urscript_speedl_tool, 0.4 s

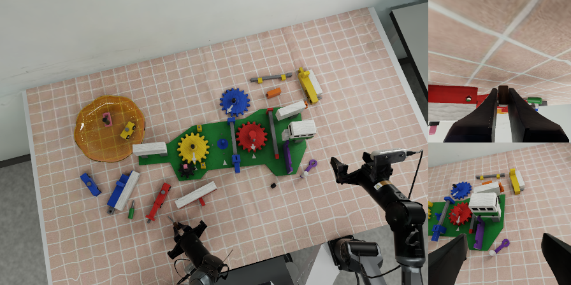R 375 922 197, -22 69 69, 97 13 18, 90. L -115 1150 17, -48 71 51, -73 0 -68, 12. Camera 1180, 0 97 26, 100 0 0

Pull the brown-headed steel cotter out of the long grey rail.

speedl(in_tool([0.000, 0.000, 0.000, 0.00, 0.00, 0.00]), a=5) # right
rq_move(30) # right
speedl(in_tool([0.001, 0.000, 0.000, 0.00, 0.00, 0.00]), a=5) # left
rq_move(255) # left
